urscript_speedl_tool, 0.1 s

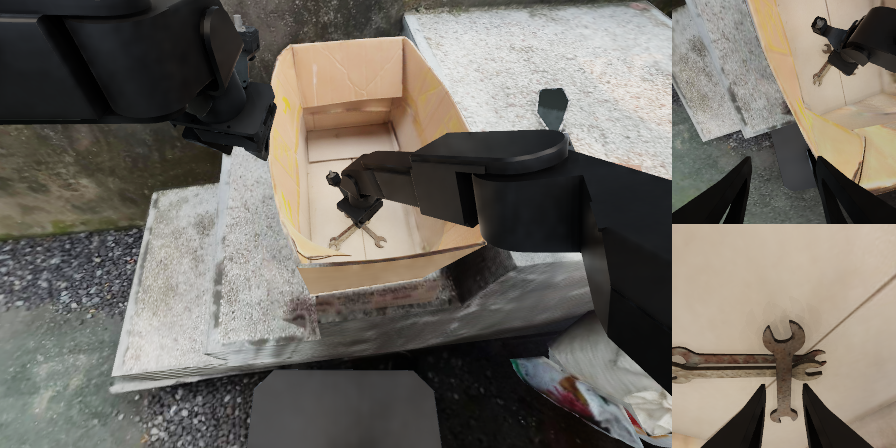R 65 636 380, 9 99 -5, 71 -2 71, 29. L -122 297 291, 3 98 19, 98 1 -21, 49. Base. Camera 437, 0 86 50, 100 0 0

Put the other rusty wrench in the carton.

speedl(in_tool([0.000, 0.000, 0.000, 0.00, 0.00, 0.00]), a=5) # right
rq_move(176) # right
speedl(in_tool([0.000, 0.000, 0.000, 0.00, 0.00, 0.00]), a=5) # left
rq_move(129) # left
set_base([0.000, 0.000, 0.00])
